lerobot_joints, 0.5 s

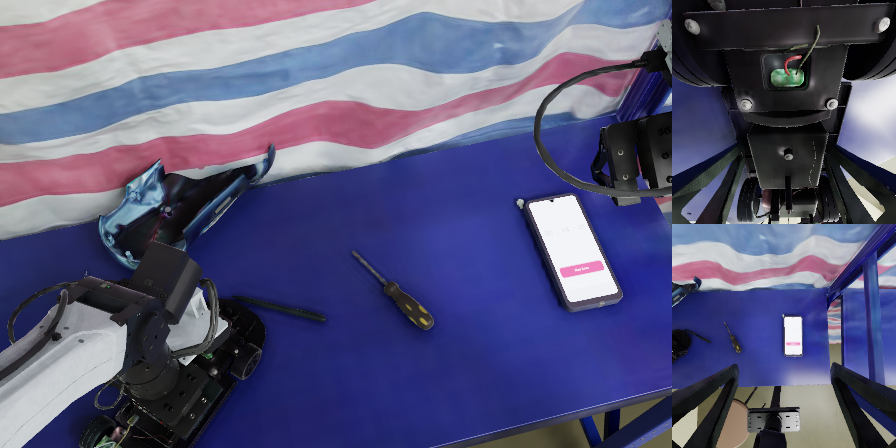R joints -14 76 98 -83 -6 -11, 273 -357 308, 48 0 -88, -1 -100 0, 98. L joints -33 101 61 -50 0 13, 251 151 23, 0 1 -100, -72 -70 -1, 82. Camera -22 10 833, 49 -11 -86, -23 -97 0
{"right_j1.pos": -13.6, "right_j2.pos": 76.3, "right_j3.pos": 98.1, "right_j4.pos": -83.5, "right_j5.pos": -6.1, "right_j6.pos": -11.3, "right_grip.pos": 100, "left_j1.pos": -32.8, "left_j2.pos": 101.3, "left_j3.pos": 61.4, "left_j4.pos": -50.3, "left_j5.pos": -0.3, "left_j6.pos": 13.3, "left_grip.pos": 84}

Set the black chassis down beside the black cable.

{"right_j1.pos": -13.6, "right_j2.pos": 76.3, "right_j3.pos": 98.1, "right_j4.pos": -83.5, "right_j5.pos": -6.1, "right_j6.pos": -11.3, "right_grip.pos": 100, "left_j1.pos": -33.1, "left_j2.pos": 100.4, "left_j3.pos": 62.3, "left_j4.pos": -52.2, "left_j5.pos": 0.0, "left_j6.pos": 13.1, "left_grip.pos": 21}
